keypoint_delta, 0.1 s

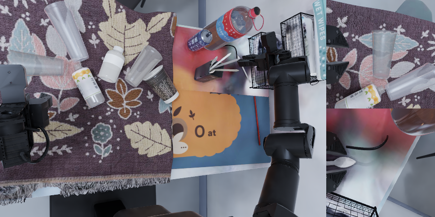R 762 834 292, -1 96 27, 87 -13 47, 30. L -89 700 61, -3 95 31, 100 0 9, 27. Camera 859, 39 92 5, 92 -39 0

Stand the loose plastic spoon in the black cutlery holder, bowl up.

R500503501496501498504499502 L500500500505500500496500500
